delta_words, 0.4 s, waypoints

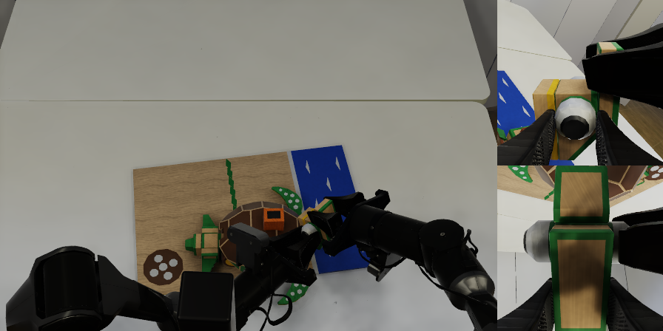R 123 856 512, -65 50 57, -69 -9 -72, 31. L 95 892 485, 69 10 72, 67 -47 -57, 27. Camera 1082, 0 82 58, 100 0 0

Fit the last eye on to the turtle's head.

R left 1 up 1 away 1 ccw 1 close 31 L left 3 up 3 near 2 tipaway 0 close 27
